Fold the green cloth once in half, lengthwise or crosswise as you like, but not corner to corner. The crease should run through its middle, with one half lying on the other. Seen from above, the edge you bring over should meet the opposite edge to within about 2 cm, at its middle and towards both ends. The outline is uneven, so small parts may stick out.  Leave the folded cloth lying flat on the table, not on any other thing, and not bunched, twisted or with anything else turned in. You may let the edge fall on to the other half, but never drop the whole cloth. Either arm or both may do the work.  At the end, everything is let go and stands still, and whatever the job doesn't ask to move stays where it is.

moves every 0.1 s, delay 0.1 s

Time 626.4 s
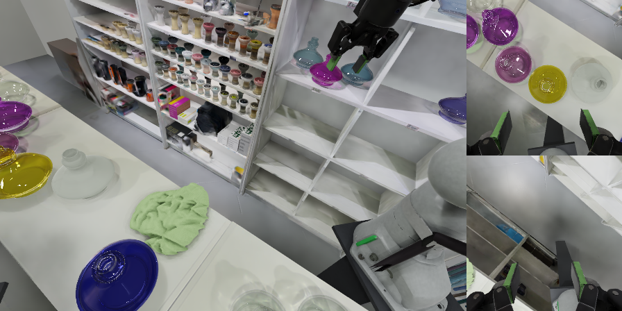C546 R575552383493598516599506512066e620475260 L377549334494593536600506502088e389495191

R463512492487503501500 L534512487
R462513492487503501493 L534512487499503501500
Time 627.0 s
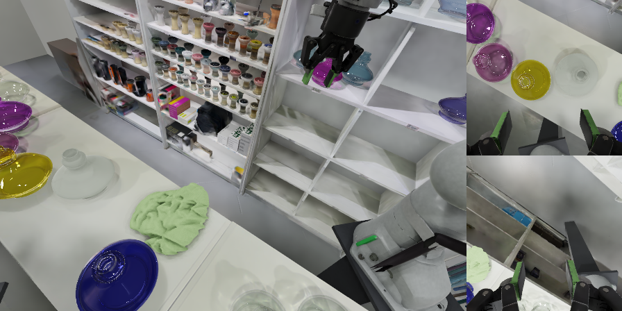C546 R560561379492600498599508507056e616468274 L392555331495594533599508493088e384495190

R460514491486503501494 L536516489497503500500
R455515489484504501494 L541518489496504501500
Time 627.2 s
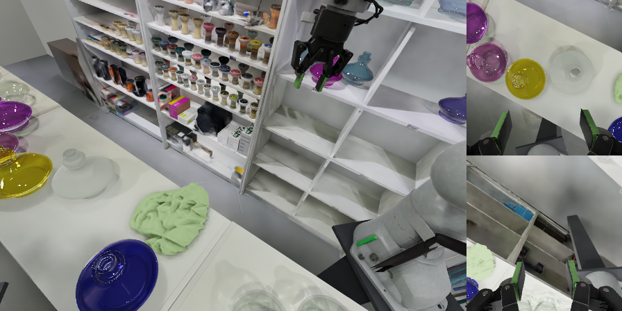C546 R555564378492599493599509505054e614467279 L396557329495595532599508491088e382496190

R463511492487503501500 L534515492497503501500
R461512492487503501494 L535516493497503500500
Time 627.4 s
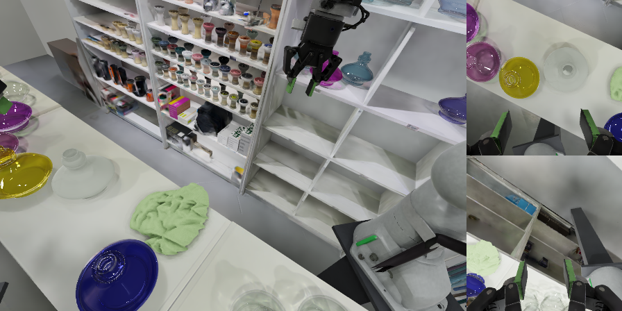C546 R550567376491599487600509503050e612466285 L401559328495595530599509488088e380495190

R459514492486503501494 L538516495497503500500e498483515
R455516489484504500494 L544518494496504500500e500479518
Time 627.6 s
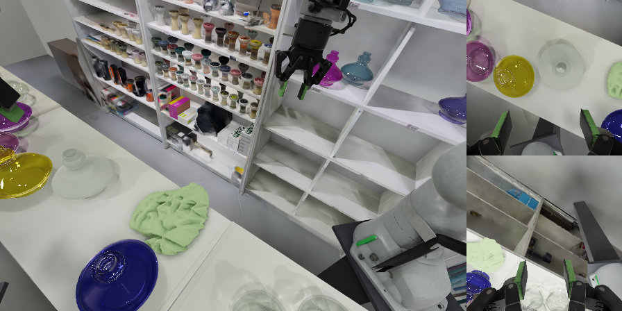C546 R545570375491598481599510502048e610465290 L406562326495596529598510486088e379494192

R462512491487503500500 L537514496497503500500
R461513492486503500493 L538513496497503500500
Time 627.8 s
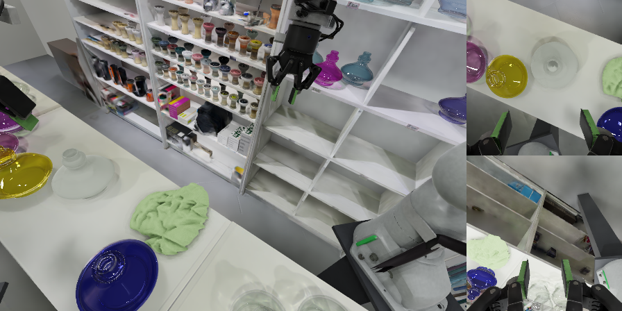C546 R540573374490596475600510500044e607464296 L411565325495596528598510483088e379492193

R459514492486504501493 L541514496496504500500
R455515490484504501494 L546516494496504500500
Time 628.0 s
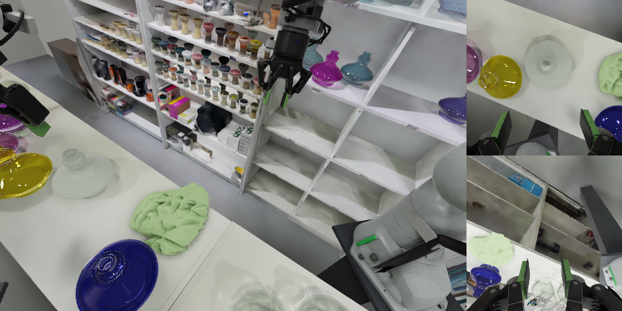C546 R535576373490595470599510498041e605464302 L415567325495596526597511480088e380489195

R463511492487503500500 L539513495496503500500
R461513492487503500494 L541514495496503500500
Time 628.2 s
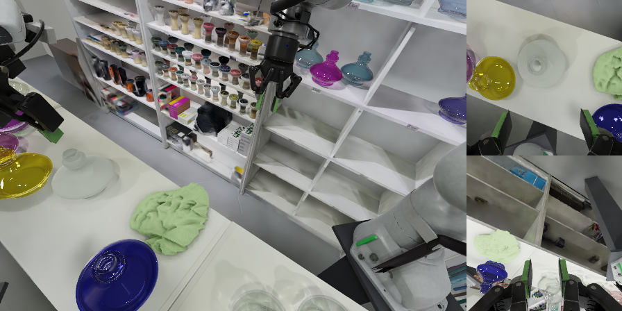C546 R529579371489593464599510496037e602465308 L420569324494597525597511477088e380487198

R458513491486503500494 L543515494496504500500
R454515489484504501494 L547517493496504500500
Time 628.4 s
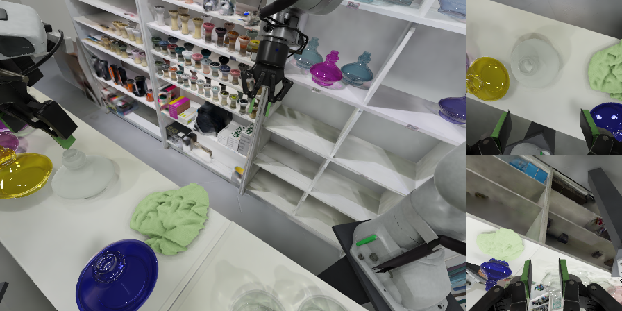C546 R525581370489591459599510494035e600466314 L425571323494597524596512475088e381484201

R462511491487503500500 L540514494496503499500
R461513492486503500494 L541515493496503499500
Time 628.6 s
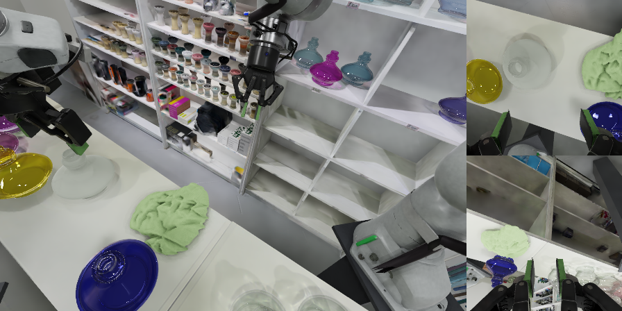C546 R519584369488588454599510492031e597468319 L430573322494597522595513472088e382481204

R459513492486503500494 L542516493496504499500
R454515490484504500494 L547518492495504500500
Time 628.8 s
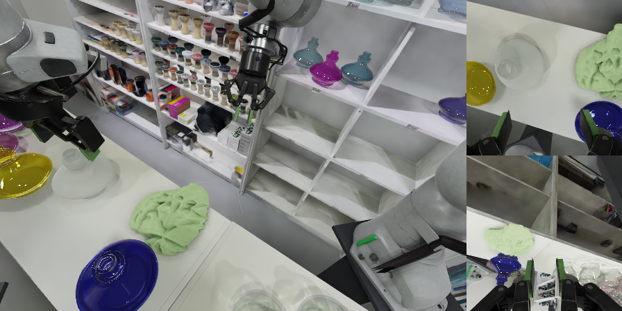C546 R515587367487585449599509491029e594470325 L435576321494598521594512469088e383479208

R462511492487503500500 L539514493496503499500
R460513492487503500493 L541515493495503499500
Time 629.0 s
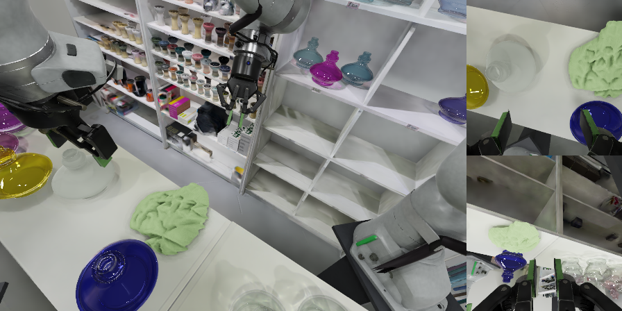C546 R509590366486582444599509488025e591473330 L440578320494598520593513466088e384476212

R459513492486503501494 L541515494496503499500
R454514491484504501494 L544517494496503500500
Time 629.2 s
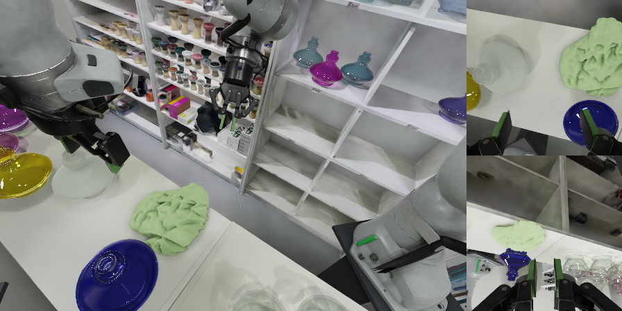C546 R504593365485579440599508487022e588476335 L445580319494598518592512463088e386474216

R462511493487503500500 L536514497496502500500
R461513493486503500494 L536514498496503501500
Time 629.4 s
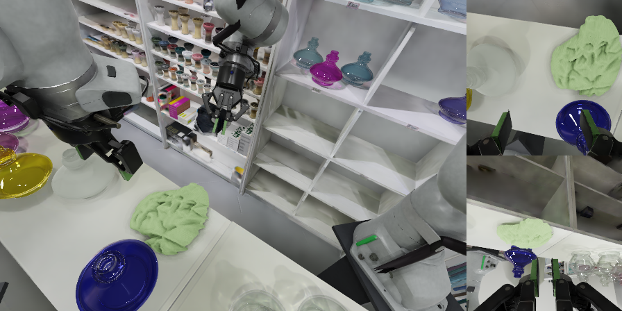C546 R499596363484574435599508485019e585479340 L451583317495599516591511461088e388472220

R458513492486503500494 L537515500496503501500
R454514491484503500494 L542517499496504502500
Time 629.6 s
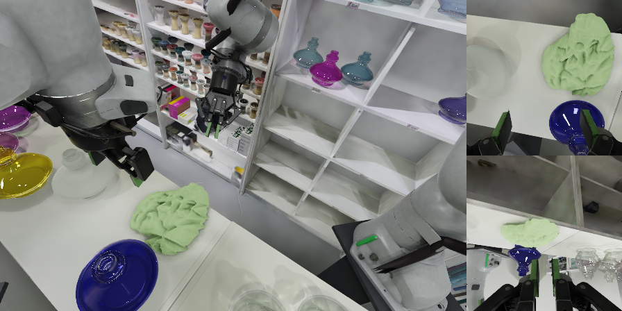C546 R495599362483571431598507483016e582484344 L455585316495599514590511458088e390471224

R461510493487503500500 L535514500497503502500
R460512493487503500493 L537515499497503501500
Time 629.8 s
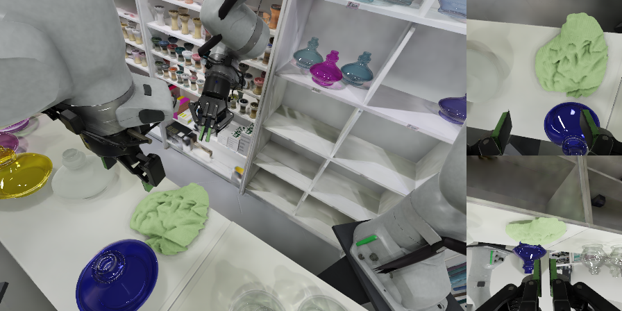C546 R489601361482566427598506482013e579488348 L460587315494599513589511456088e392469229

R458513493486503500493 L539515500496503501500
R455513492485503500493 L541516499496504501500
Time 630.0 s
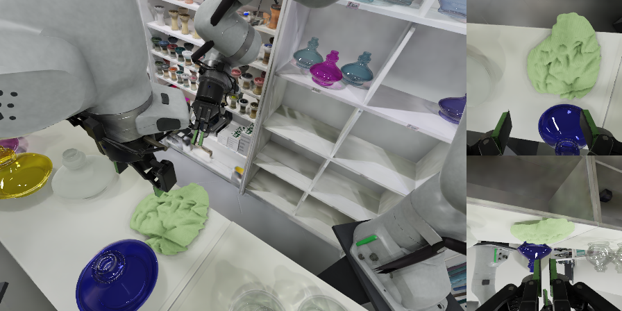C546 R484604360481562424598505480010e576493352 L465589314493599512588512453088e395468235

R461511493487503500500 L537513499496503500500e512495554
R464510494488503500494 L535512498496502499500
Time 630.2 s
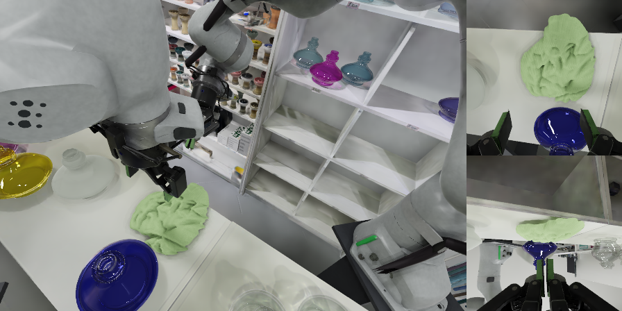C546 R479607358480557421598504478006e573499355 L470592314492599511586513451088e397467242

R468508495489502500494 L530510499496502499500
R471504496490502500494 L527509500497501499500
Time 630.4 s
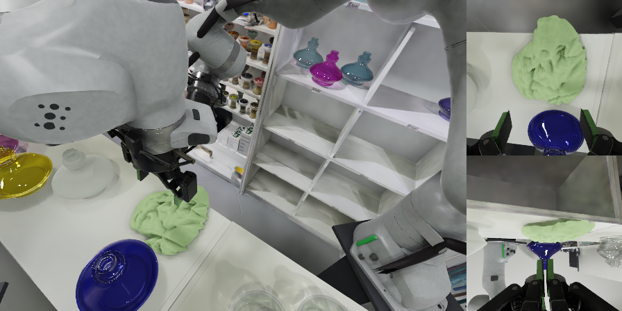C546 R475610357479553418597503477004e571504357 L474594313492599509585512449088e398467249

R474502497491502501500 L525507499497501499500
R477500498492502501500 L523506499497500498500
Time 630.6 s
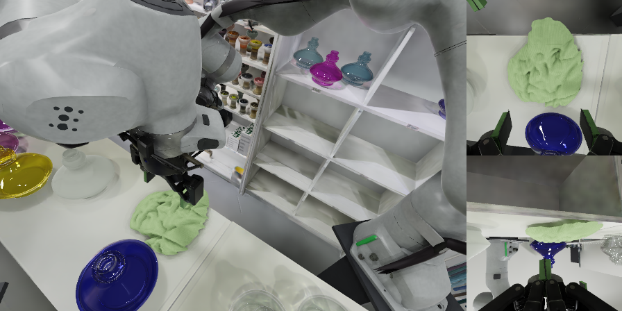C546 R472612356479550416597502476000e569508359 L477595313491599509584513447088e398466255

R481499498493501500500 L520505498497500498500
R483498498494501500500 L517504498497500499500
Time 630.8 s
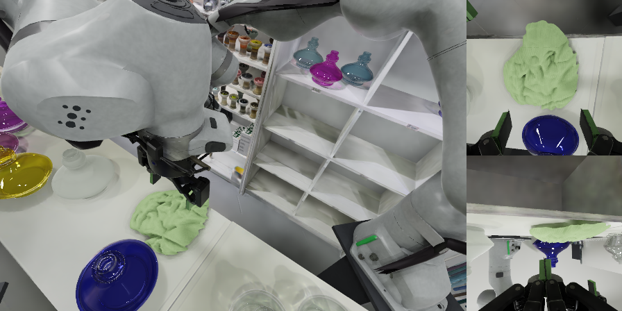C546 R469613356478548415597502476000e568512360 L479596313491599508583512446088e397467262

R484498498494501500500 L515503498
R484498497495501500500 L513502498
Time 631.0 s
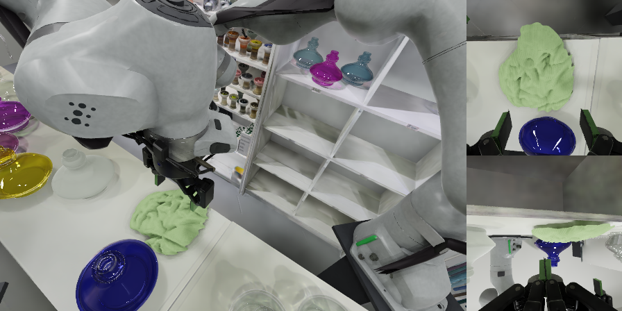C546 R468614356478546414597502475000e567514360 L481597313492599507583510445088e396467268

R484498497495501500500 L512502498498500501500
R487496498495501500500 L509501498
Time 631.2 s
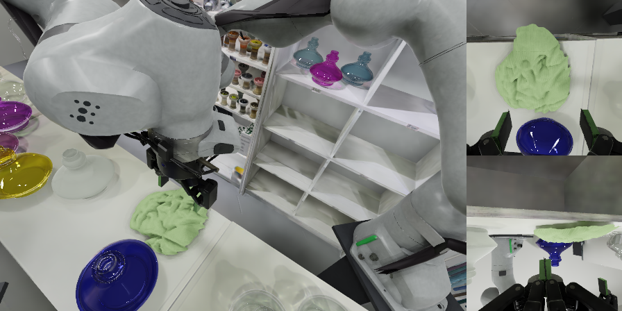C546 R466614356477545414597501475000e566516361 L483598312493600506583509445088e396468273

R489495498496501500500 L507500499
R492494499497501500500 L504499500
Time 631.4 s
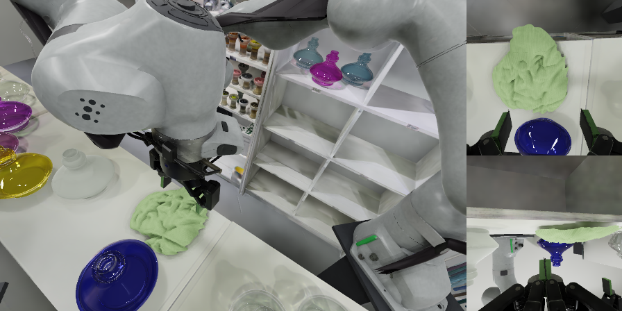C546 R465615355477544413597501475000e565517361 L484598312493600505583509444088e396469275

R493493499497501499500 L503499501
R494492499 L502498502
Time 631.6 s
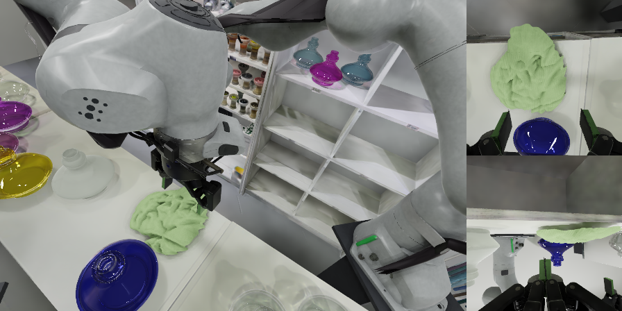C546 R465615355477544413597501475000e565518361 L485598312493600504582508444088e396469276

R494493499 L502498502
R495495499 L502498501
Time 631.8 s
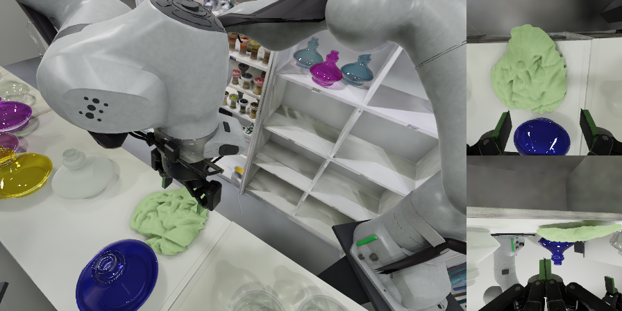C546 R464614355477543413597500474000e565518361 L485598312492600505583509444088e396469277

R497497499
R498499499
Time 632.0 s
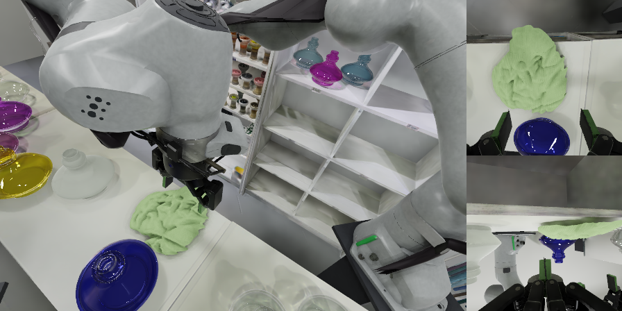C546 R464613355477542412597500474000e565518361 L485598312492600505583510445088e396469277

hold
hold
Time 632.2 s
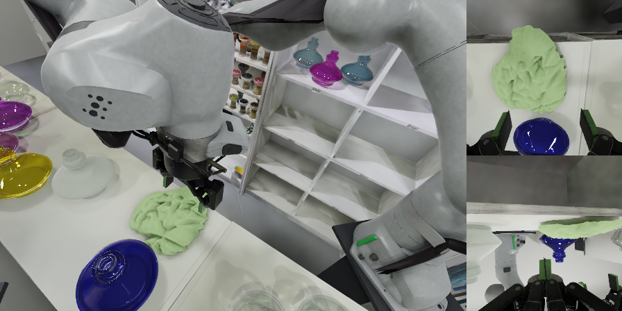C546 R463613355477542412597500474000e565519361 L485598312492600505583510445088e396469277

hold
hold
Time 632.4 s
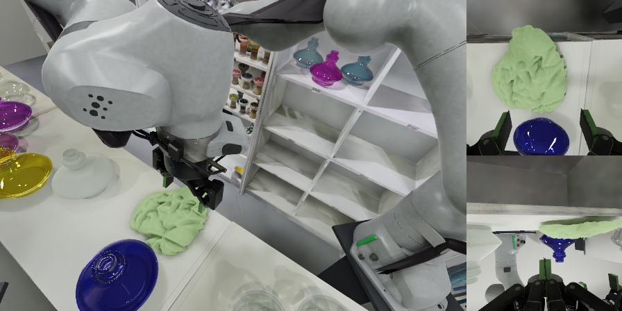C546 R463613355477542412597500474000e565519361 L485598312492600505583510445088e396469278

hold
R497502492 L504514497503500504460
R493505483 L509527493506500508460
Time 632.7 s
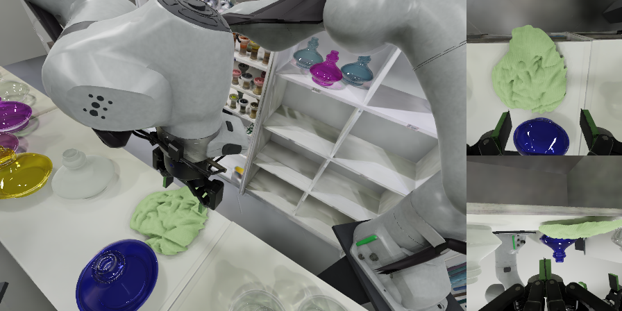C546 R463613355476541412597500474000e565519361 L485598312491599506583511445087e396470278

R492507480 L512532489505500509460
R491510476 L517540484504500510464
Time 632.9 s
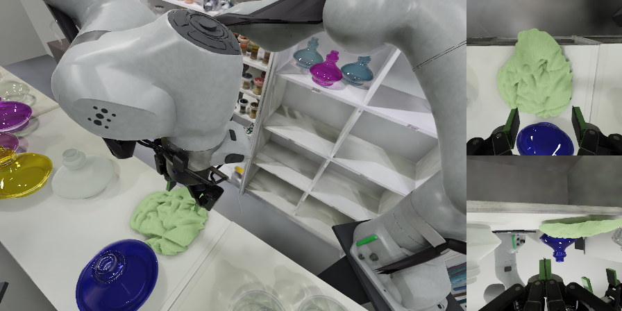C546 R462613353477541412597500475000e564519361 L485601313487598512582518446062e398471281

R490512474 L518543486504500512479
R492511478 L516538490504500510488
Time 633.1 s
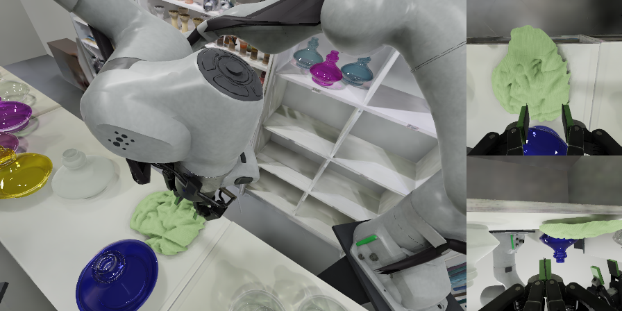C546 R460614350477540411597500475000e563520360 L487607310481597515581524447040e403475288

R493511477 L518537490504500510500
R494510479 L517534491504501510500
